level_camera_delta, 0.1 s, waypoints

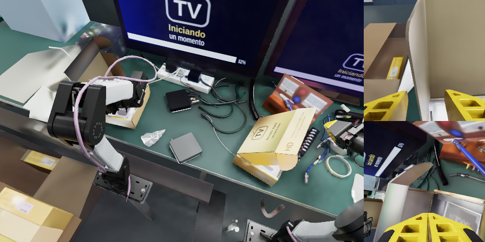R 468 534 336, -36 39 85, 57 81 -13, 0. L -325 597 494, -91 33 24, 26 3 96, 35. Camera 750, 0 83 56, 100 0 0

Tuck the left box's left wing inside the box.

R472503472496486511500 L495498502503501500501
